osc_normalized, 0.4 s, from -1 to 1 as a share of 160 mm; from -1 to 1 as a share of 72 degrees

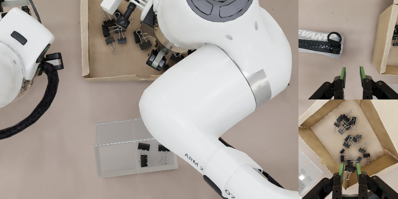R 495 -47 118, 5 10 -99, 87 -50 -1, 27. L 444 194 131, 17 3 -98, 17 -99 0, 36. Camera 362 -8 805, 3 -1 -100, 0 -100 1

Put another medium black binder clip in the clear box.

[-0.051, 0.011, -0.002, -0.006, 0.002, -0.026, 1.00, -0.004, 0.001, 0.001, 0.000, 0.000, 0.000, 0.11]
